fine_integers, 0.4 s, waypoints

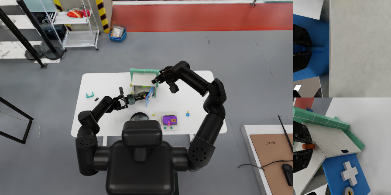R 608 -71 210, 39 37 -84, -67 75 2, 12. L 541 -25 120, 34 -94 0, 1 0 100, 8. Camera -122 -30 1256, 49 1 -87, 1 -100 -1
60834,-7059,21019,-9193,24308,2943,1220,54114,-2529,11983,15507,2814,2678,806

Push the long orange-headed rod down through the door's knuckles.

60788,-7080,21180,-9402,24153,3088,580,54188,-2739,12049,15577,2697,2744,0
